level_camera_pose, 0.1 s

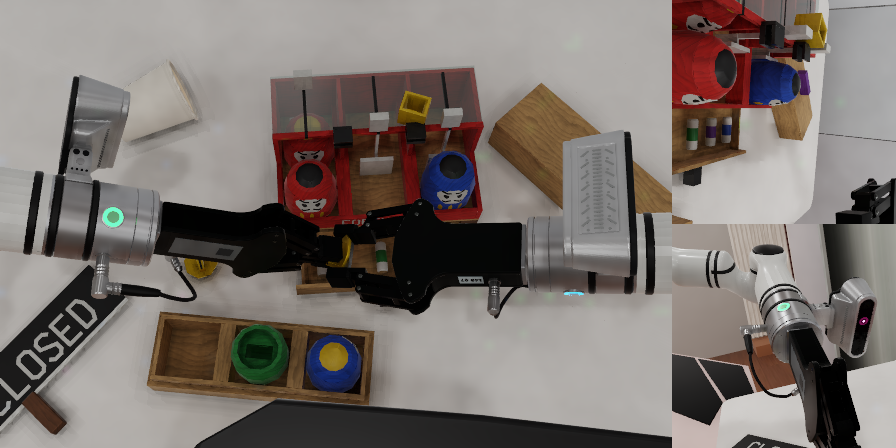R 10 572 194, -95 29 9, 15 16 98, 32. L -7 570 196, 92 39 0, 39 -92 10, 5. Camera 764, 0 93 36, 100 0 0
R503643299405529509515516598032 L498642299592539500539408510005

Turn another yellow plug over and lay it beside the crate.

R503643299405529509515516598046 L498642299592539500539409510000
